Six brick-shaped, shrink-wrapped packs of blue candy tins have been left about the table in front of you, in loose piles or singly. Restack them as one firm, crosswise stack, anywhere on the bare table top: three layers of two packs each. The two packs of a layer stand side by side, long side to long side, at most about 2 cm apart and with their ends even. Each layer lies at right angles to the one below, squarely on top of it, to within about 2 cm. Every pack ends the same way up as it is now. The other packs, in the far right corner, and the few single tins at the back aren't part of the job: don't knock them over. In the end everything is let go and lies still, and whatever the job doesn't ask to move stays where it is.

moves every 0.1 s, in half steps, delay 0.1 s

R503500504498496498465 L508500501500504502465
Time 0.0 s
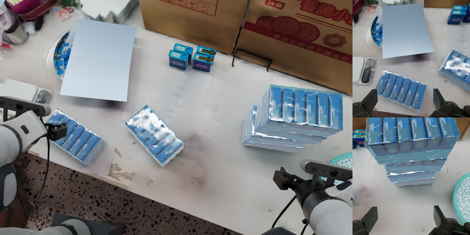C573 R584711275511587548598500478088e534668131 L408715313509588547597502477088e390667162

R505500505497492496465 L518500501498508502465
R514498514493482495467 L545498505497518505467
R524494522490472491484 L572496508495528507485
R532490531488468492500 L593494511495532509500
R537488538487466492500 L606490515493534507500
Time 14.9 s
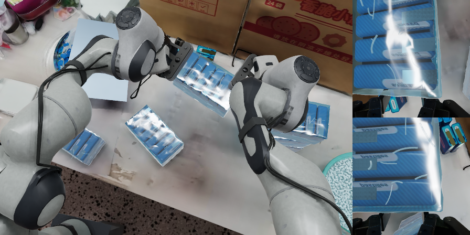C573 R550746339478596516559501581053e552643216 L502745369535594506442527423053e419653265

R360530489515516506500 L536562433491518485500
R365524490517516505500 L535558431491518485500
R365524492517516505500 L533560430492518487500
R367524496517514507500 L531562430492518487500
R370524499519514507500 L531562428492516487500
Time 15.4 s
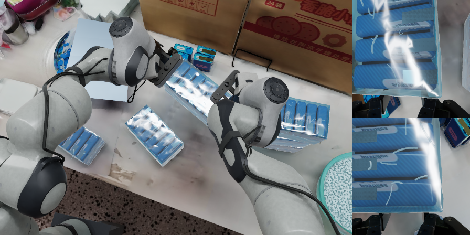C573 R540761333481597517567500574053e549643216 L495761369535594502434526430053e418655269

R371528505519512507500 L527566429492514487500
R374534509517510507500 L524568427490512488500
R376538512517508505500 L522570427490512488500
R379544518517506505500 L520570426490510489500
R382546520517504503500 L518570426492508489500
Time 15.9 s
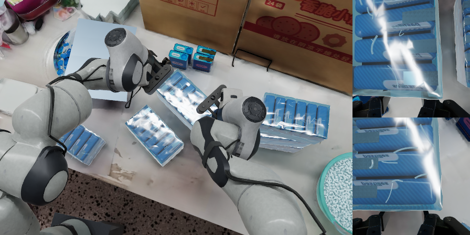C573 R530775328481596519573501568053e546644220 L488777368535594498429526435053e417659274

R395524526517502503500 L528548426492504489500
R403520528517498503500 L530542426492502489500
R408514530517496503500 L532538426490500489500
R412510531517496503500 L536534425490500489500
R414508533517494503500 L538534427490500489500
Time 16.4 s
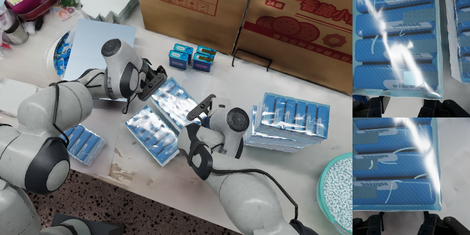C573 R523789326481596519575502566053e541648227 L483790367535594498427526436053e416662278

R421498535517494503500 L545524428490500489500
R425488539519494503500 L549516431490500489500
R440490528514492500500 L542512436490498491500
R452492518510492498500 L533512442490498491500
R452484518510492500500 L533506444492496491500
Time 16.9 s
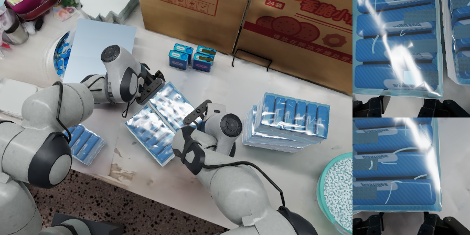C573 R522796323482597518576502565053e538651231 L481797365535594497426525437053e416665281

R463480512510492500500 L522498460495496493500
R470478505510492500500 L512496472497494494500
R475480498508492499500 L503496479497494494500
R481484493508494499500 L497496484499494494500
R486486488508494499500 L494496489499494494500
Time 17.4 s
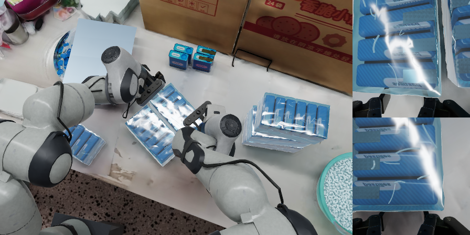C573 R522797323482597518575502566053e538651232 L482797365535593497427526437053e416665281

R489488484506494497500 L489496494499494496500
R492490479506494497500 L485496496499492496500
R496492476506494497500 L482498501501492496500
R501494471504494497500 L477498506502492498500
R503494469504494497500 L477498508502492498500
R501494471504494497500 L481498505502492498500
